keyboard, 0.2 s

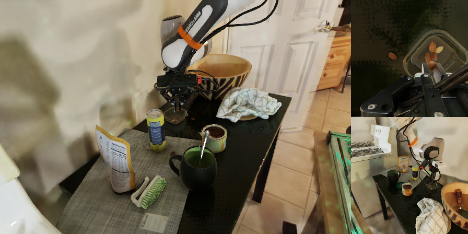R -13 476 803, 1 100 4, -100 1 5, 13. Camera 540, -3 55 84, 100 5 0

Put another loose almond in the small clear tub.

> a1 f6 w1 q2 x13
